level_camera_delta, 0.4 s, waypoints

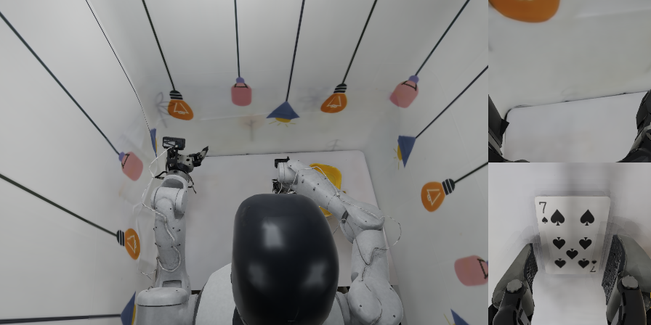R 159 1243 478, 1 100 9, 100 -1 2, 61. L -221 919 536, 12 26 96, 99 -2 -12, 120. Camera 1258, -2 89 45, 100 2 0

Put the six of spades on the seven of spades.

R500465500500500500499
